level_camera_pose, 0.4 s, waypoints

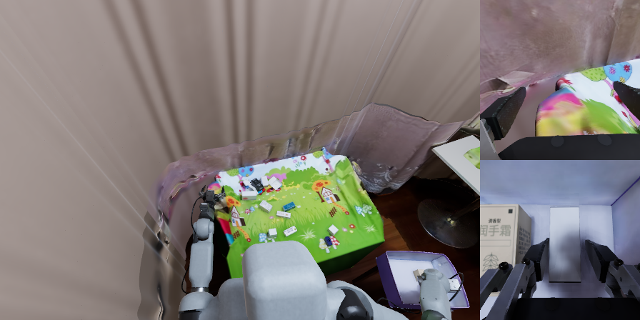R 966 1367 206, 50 87 -2, -5 0 -100, 48. L -177 1132 717, 8 26 96, 100 -1 -8, 100. Camera 1290, -2 78 62, 100 3 0
R741842301550587498495500400048 L456783429508526596600499492100

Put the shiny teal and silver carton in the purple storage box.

R740813303550586498496500400048
